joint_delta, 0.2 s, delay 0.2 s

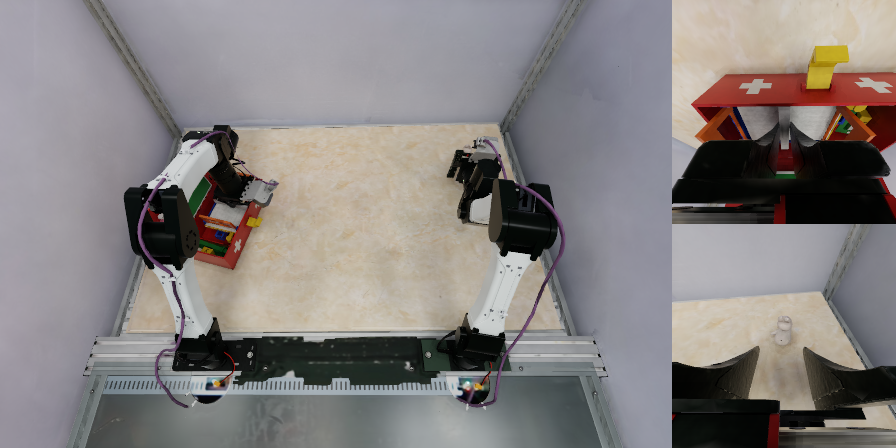R joints -10 124 58 59 0 0, 550 -398 59, 97 -17 -15, -17 -99 0, 69. L joints -4 119 100 -71 7 103, 404 297 69, -3 -12 -99, -96 27 0, 14. Camera -107 -19 862, 48 3 -88, 0 -100 -3

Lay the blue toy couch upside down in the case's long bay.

R500500500500500500501 L507497450556470512486
